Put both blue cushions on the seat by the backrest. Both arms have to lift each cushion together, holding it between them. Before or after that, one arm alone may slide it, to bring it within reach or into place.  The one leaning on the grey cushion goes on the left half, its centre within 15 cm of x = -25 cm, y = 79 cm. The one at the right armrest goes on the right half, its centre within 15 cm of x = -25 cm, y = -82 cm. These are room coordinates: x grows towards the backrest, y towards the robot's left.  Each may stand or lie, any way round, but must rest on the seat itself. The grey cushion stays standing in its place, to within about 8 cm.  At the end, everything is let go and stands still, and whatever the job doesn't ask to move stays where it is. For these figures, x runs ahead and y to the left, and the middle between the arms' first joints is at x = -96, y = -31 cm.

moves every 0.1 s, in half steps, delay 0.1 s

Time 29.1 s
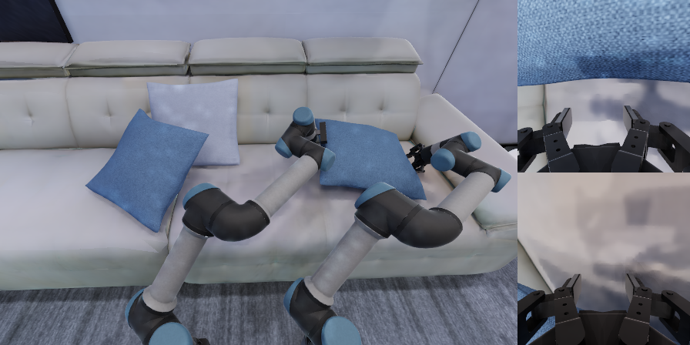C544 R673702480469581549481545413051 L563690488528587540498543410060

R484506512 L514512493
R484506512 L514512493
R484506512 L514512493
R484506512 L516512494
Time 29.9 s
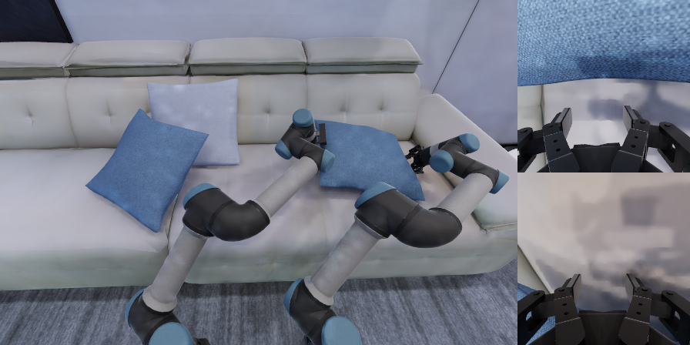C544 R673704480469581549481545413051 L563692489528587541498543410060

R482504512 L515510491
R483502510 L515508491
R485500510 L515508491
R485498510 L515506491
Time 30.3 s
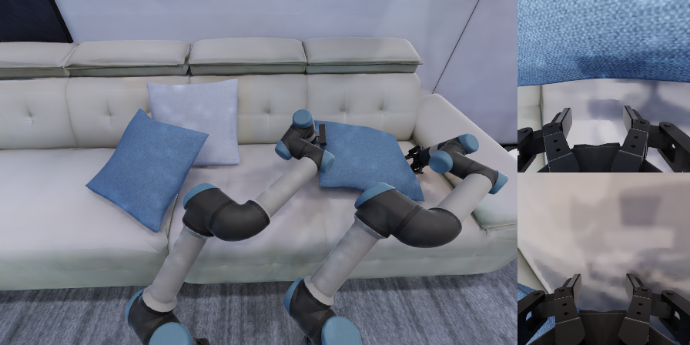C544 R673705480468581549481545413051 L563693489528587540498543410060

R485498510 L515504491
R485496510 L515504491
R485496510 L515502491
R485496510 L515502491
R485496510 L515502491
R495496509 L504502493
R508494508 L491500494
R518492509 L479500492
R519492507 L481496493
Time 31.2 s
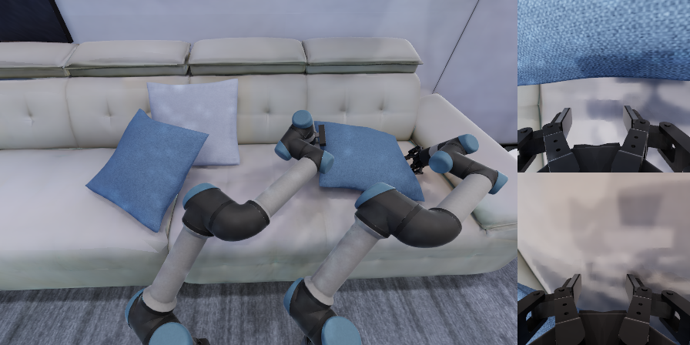C544 R674705480468581549481545413051 L562694489528587540498542409060

R535478499 L467478491
R548462492502500499500 L455462490
R551434480507504498500 L453430481
R549408470510506494500 L453404473
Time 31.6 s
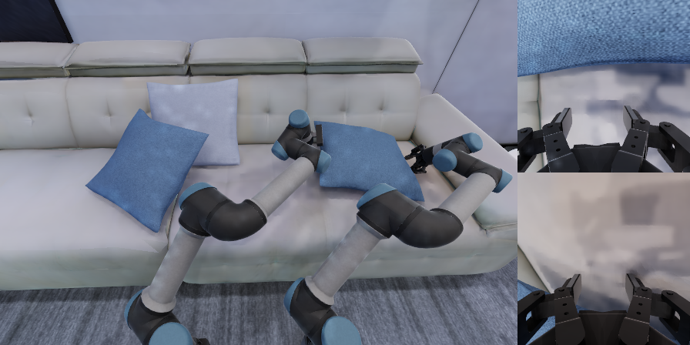C544 R677703480468581549481545413051 L559693488529587540497542409060

R531386461512508495500 L451380460
R514370456514508493500 L449366451
R479360453512508493500 L438358438504502499500
R450358454512508493500 L426354427506504500500
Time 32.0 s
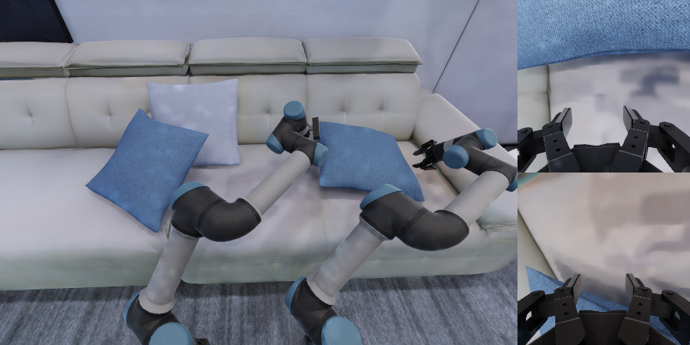C544 R682692476470579553479549415051 L553681484529587540497542409060

R450390464507508496505 L439386440506504500500
R427392464507508496505 L429392431508506500500
R410392466507506498505 L421394425509506498500
R388386464505506497508 L409390416511508499506
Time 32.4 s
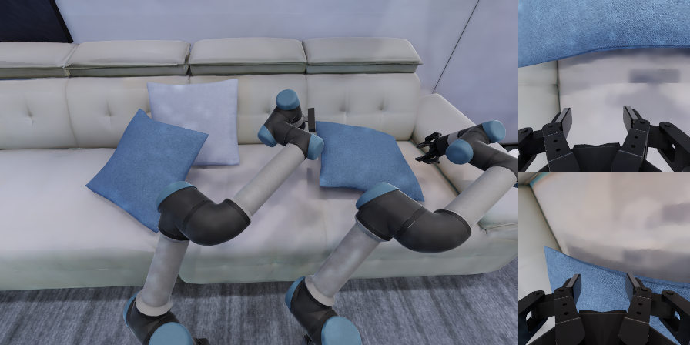C544 R676678472474578557477552418053 L546666477530586541496544410060

R372380462505506497505 L401382407513508499506
R394406470505504497506 L420408427511508499507
R390404471505506497506 L417406424511508499507
R384402469505506497500 L415404422511508499500
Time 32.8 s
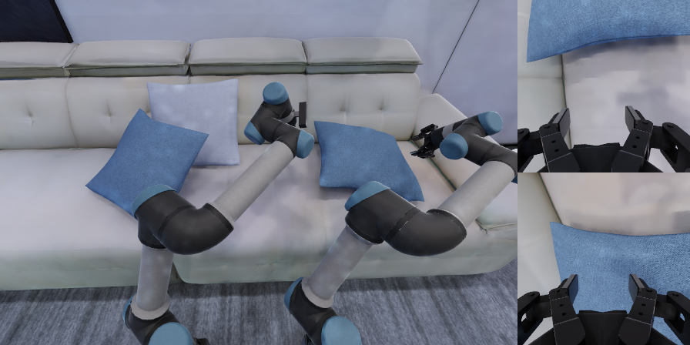C544 R663666467475577559476554419059 L535654467531584544493548413065

R372394466505506497505 L407396413511508499500
R363386463505506497500 L399388405513508499500
R392408471505504497505 L419412424510506501505
R388406470505504497505 L417410422510508501505
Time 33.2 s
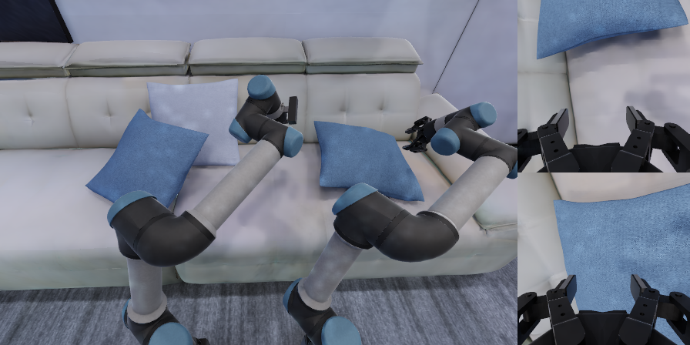C544 R649655463477576560474555421063 L525642458533582546490552415067

R384402469505506497500 L413406421510508501505
R372394466505506497506 L405396413511508499507
R363386461505506497500 L397388406513508499500
R390410469502504499505 L419412424509506498500
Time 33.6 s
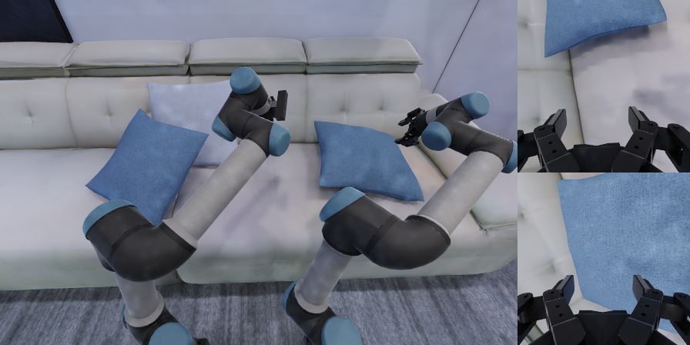C544 R636644460479576562472556422067 L515631449535580549488555418071

R388408468502504499505 L417410422511508499500
R383404467502506499500 L416408420511508499500
R373396464504506499505 L407398413511508499500
R361386461505506497500 L399390405513510499500
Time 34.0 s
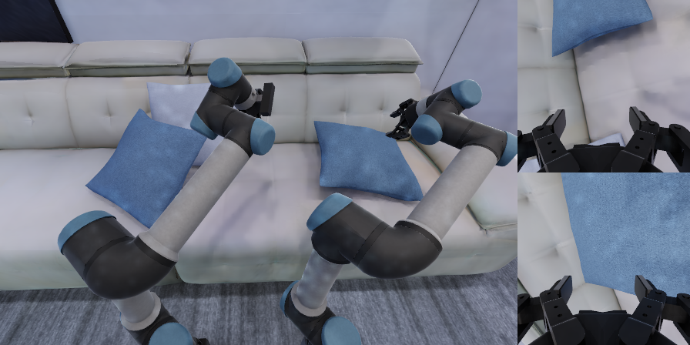C544 R622633456481575563471557423071 L505619439537578551485559421073

R390408469505504497506 L419414424508508500506
R387406468505504497506 L417410422510508501506
R383402465505506497500 L414406419510508501506
R372392462505506497505 L405396413511508499508
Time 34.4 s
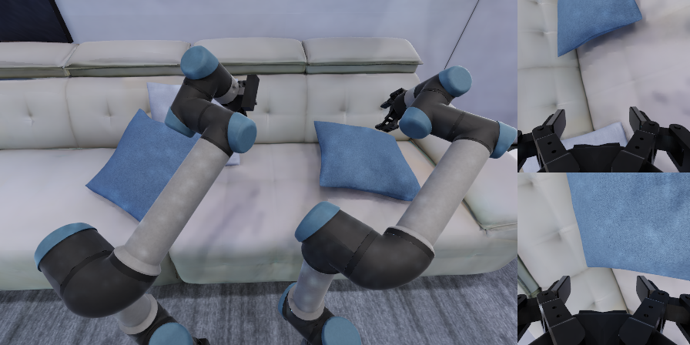C544 R608622452483574565470558425076 L494608430538576553482562424076

R397412468504506499500 L424414428509506498500
R391406467504506499500 L419410424511506499500
R385402465504506499505 L416406420511506499500
R373392462505506497500 L408396411513508499500
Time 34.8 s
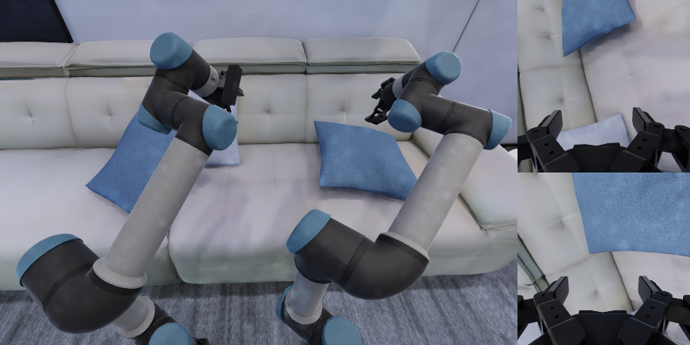C544 R595611449484573566468559426079 L485597421540574554480565427081

R397412468505504497506 L424414428511506499500
R389406466505504497506 L419410423511508499500
R385402465505504497500 L416406420511508499500
R406420471 L433424434508506500500
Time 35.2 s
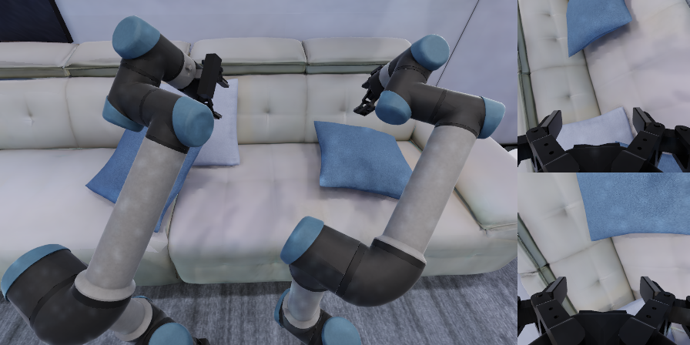C544 R582601445486573567466561428084 L475587412542571556479568430081

R431440478 L451444452506504500500
R457462484 L471466469
R476476489 L484482483
R488486493 L490490489
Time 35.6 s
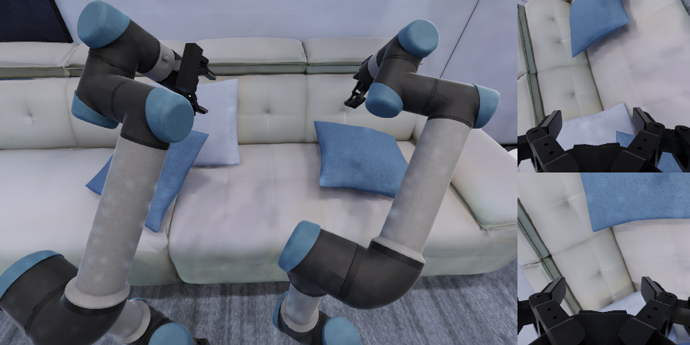C544 R573593443488572568466561429085 L469579406543570557477570432081

R497494495 L494494492
L497496495
R508504502 L499498498
R508506502
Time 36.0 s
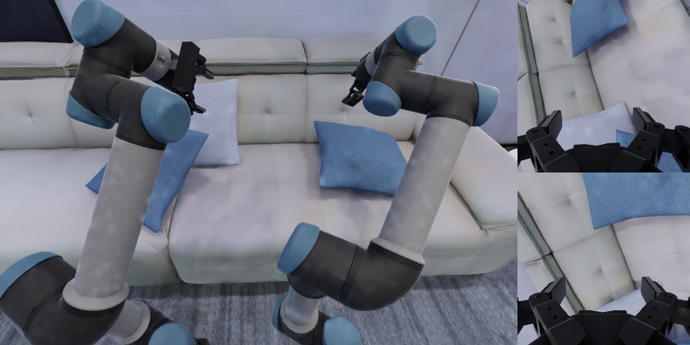C544 R571591442488572569466562429085 L468578405543569558477570433081

R507508504
R507506504
R505506503
R503502503
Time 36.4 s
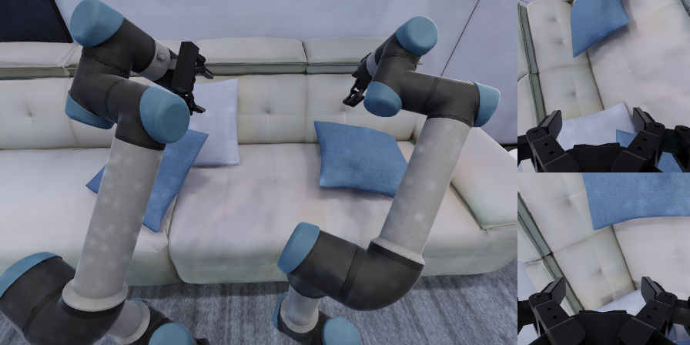C544 R572592442488572569466562429085 L468578405543569558477570433081

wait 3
L498504514
L490512547501500504500
L473524602502500509500
L443544667505500514500
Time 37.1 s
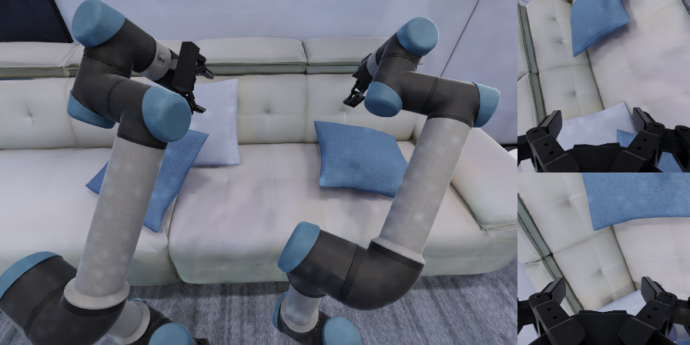C544 R572592442488572569466562429085 L467579407543569558477570433081

L399568732507498519500
L408560699506498516500
L354584736507498519500
L380566677507500514500
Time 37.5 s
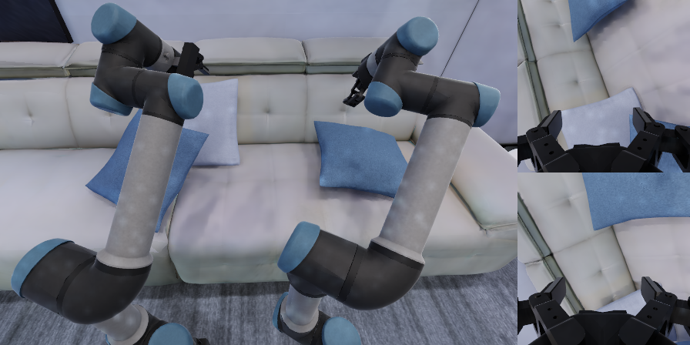C544 R572592442488572569466562429085 L459585429538571559473570434081

L316598716508500517500
L348578665507500512500
L271616700508498517500
L313594651507498512500
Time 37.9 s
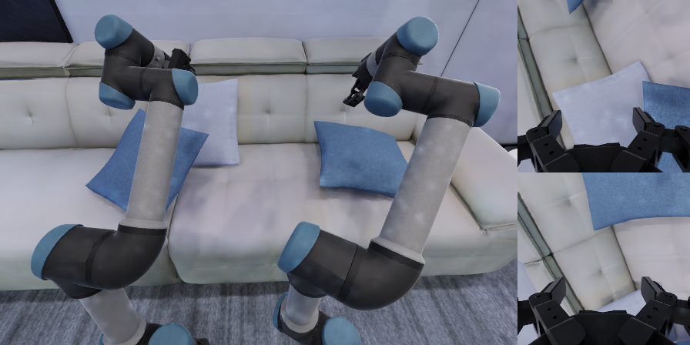C544 R572592442488572569466562429085 L441595453534571561468570436081

L226634675508498517500
L279608629507498512500
L330582593504498509500
L256618600507498512500
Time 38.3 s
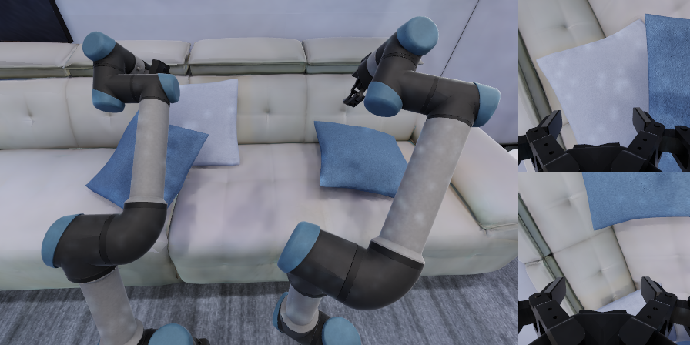C544 R572592442488572569466562429085 L415609473529571564465570438081

L307594573506498510500
L207642581509498515500
L263616559506498510500
L317588540504500507500
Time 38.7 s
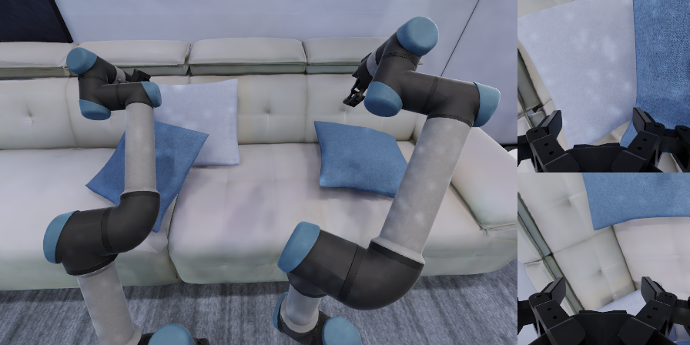C544 R572592442488572569466562429085 L389622483525571566462570439081

L258620531506498510500
L312592520506500508500
L241632510507498512500
L294604503506498510500
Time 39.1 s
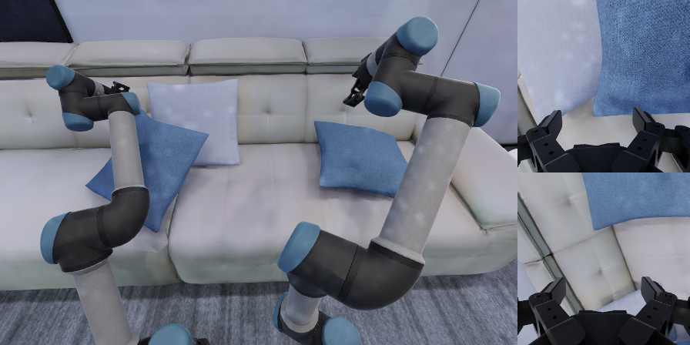C544 R572592442488572569466562429085 L363635487522571567460569440081

L259624487508498510500
L319594487506498508500
L314598477506498508500
L347582476504498507500
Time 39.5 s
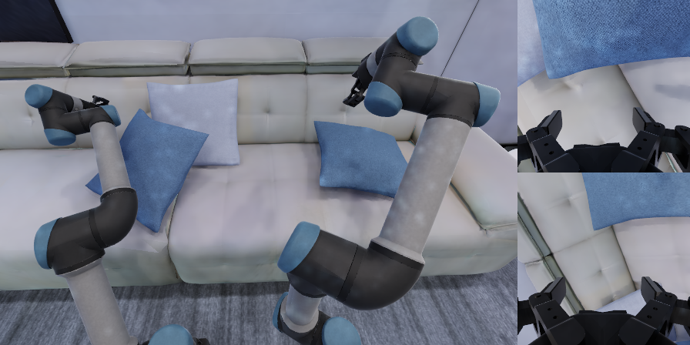C544 R572592442488572569466562429085 L337648487519570569458569442081

L389560481503498505500
L427538487
L460520494
L480510497
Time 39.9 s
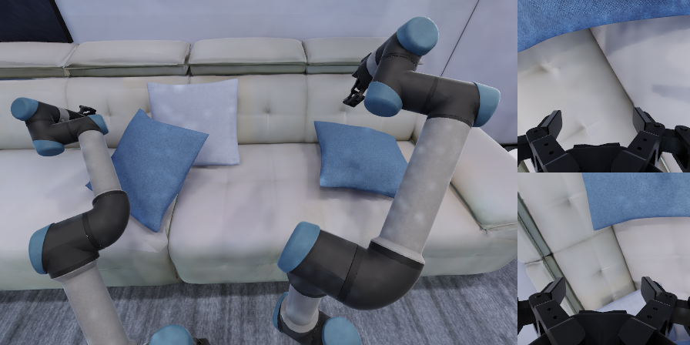C544 R572592442488572569466562429085 L322656485517569570457569442081

L490504499
L494502498
hold
hold
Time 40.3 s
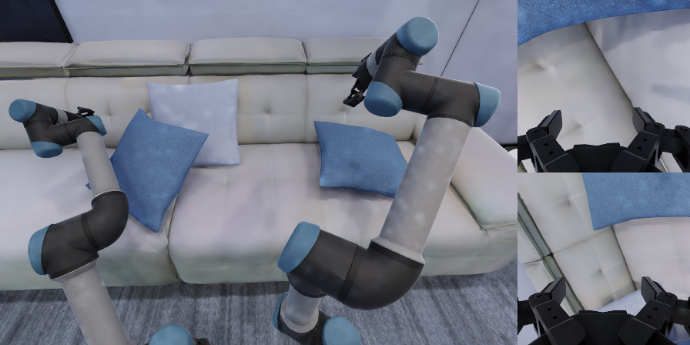C544 R572592442488572569466562429085 L320657484516569570457569442081

hold
R495506503
R482518514496500501500
R461540531494500500500
R433564550490502499500
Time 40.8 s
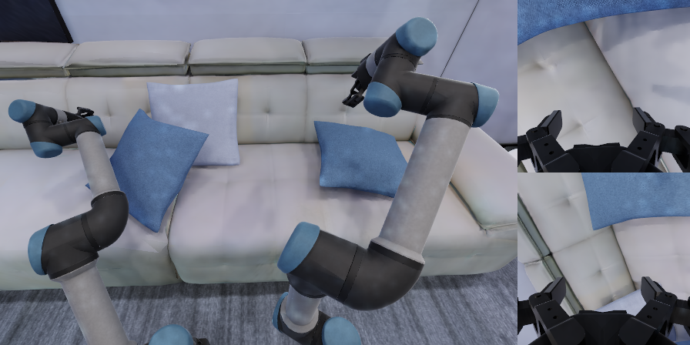C544 R571593443488572568466562429085 L320657484516569571456569442081

R398592570488502499500
R361620585486504496500
R320644593485504496500
R350618574489504495500
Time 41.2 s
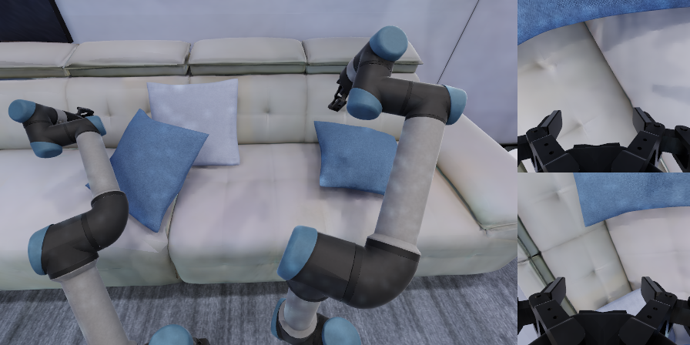C544 R560602450488575565466558426085 L320657484516569571456569442081

R318632569491504495500
R285646561493506494500
R320618545495504495500
R280636532498506493500
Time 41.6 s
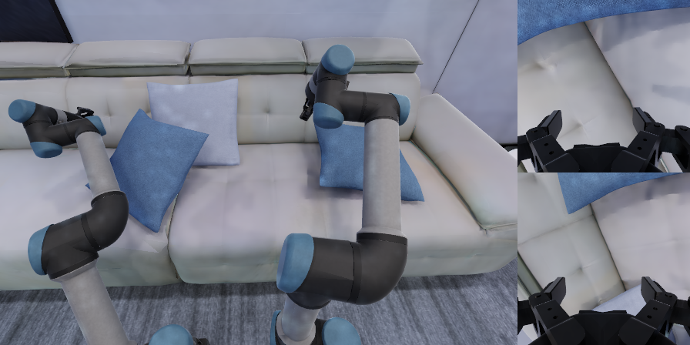C544 R539618458491578562466556424085 L320657484516569571457569442081

R246650513500506492500
R292622504502506494500
R256638483504506493500
R319602481505504495500
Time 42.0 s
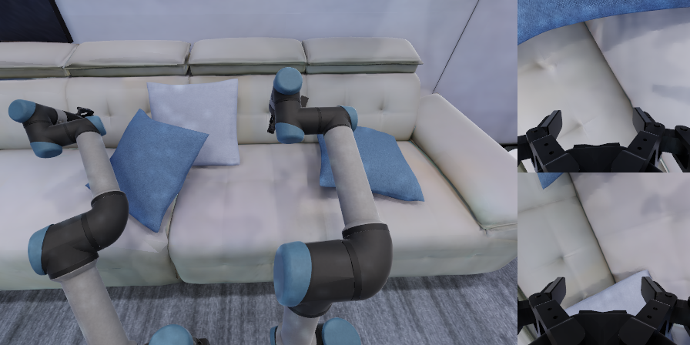C544 R513634461495579561466556425085 L320657484516569571457569442081

R284618457507506496500
R256630429511506497500
R300608436511504499500
R280616410515504500500
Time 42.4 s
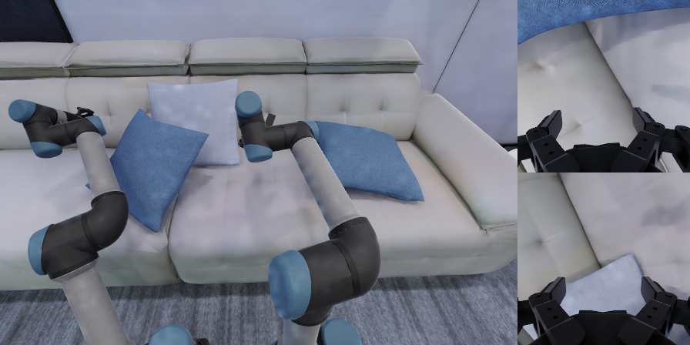C544 R487647456498577564465559427085 L320657484516569570457569442081

R278618387516504502500
R325592404514504502500
R321594386516504502500
R334590377515502504500
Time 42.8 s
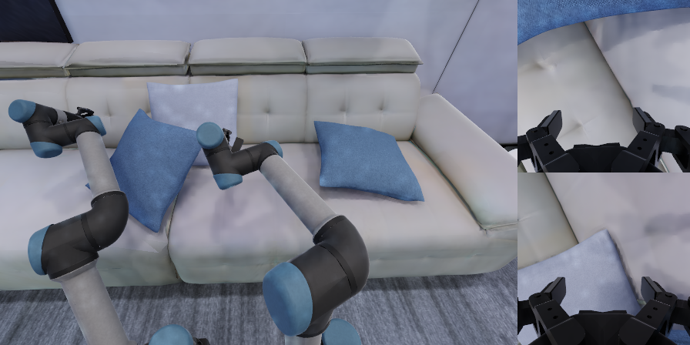C544 R462660445499573568464563431085 L320657484516569571457569442081

R344586371517502505500
R365576379515502506500
R397560404513502506500
R433540434507500504500
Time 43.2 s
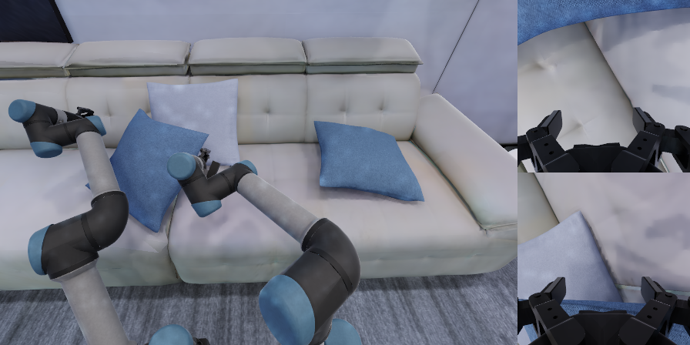C544 R444670431498569573462567436085 L320657484516569571457569442081

R460526463
R478516480
R488510491
R495508497
